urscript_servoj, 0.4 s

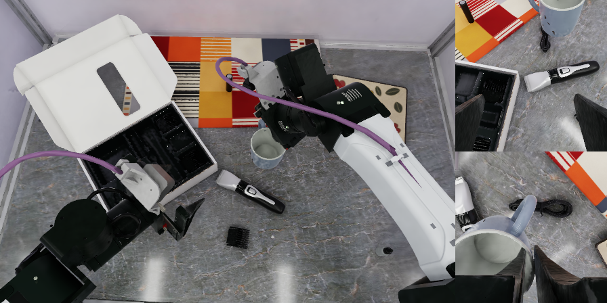R joints 28 112 105 -55 -7 -15, 392 -81 161, 34 33 -88, 71 -71 1, 7. L joints -36 52 37 0 6 2, 263 97 214, 72 -64 -28, -66 -75 0, 86. Camera 129 8 757, 35 2 -94, 4 -100 0
servoj([0.4809, 1.9576, 1.8296, -0.9649, -0.1212, -0.2614]) # right
rq_move(233) # right
servoj([-0.6257, 0.9092, 0.6429, -0.0080, 0.0989, 0.0274]) # left
rq_move(2) # left

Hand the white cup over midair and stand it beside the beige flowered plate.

servoj([0.3411, 1.8440, 1.6671, -0.9380, -0.2722, -0.5379]) # right
rq_move(255) # right
servoj([-0.6317, 0.9001, 0.6763, -0.0986, 0.0612, 0.0182]) # left
rq_move(1) # left
